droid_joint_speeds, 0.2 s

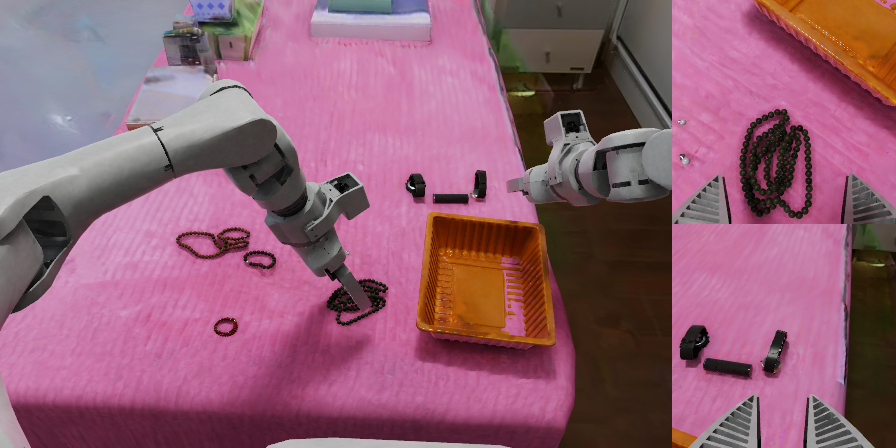R joints 27 -58 -80 -87 100 -40 -24, 764 -263 131, 71 13 -69, 19 -98 0, 35. L joints -34 39 83 -93 -78 72 -9, 572 44 72, 19 -31 -93, -83 -56 1, 90. Camera -57 21 805, 72 5 -69, 5 -100 -2

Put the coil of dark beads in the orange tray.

[0.01, -0.36, 0.01, -0.23, -0.03, -0.05, 0.15, 0.69, -0.21, 0.02, 0.26, 0.01, -0.20, -0.17, 0.07, 0.24]
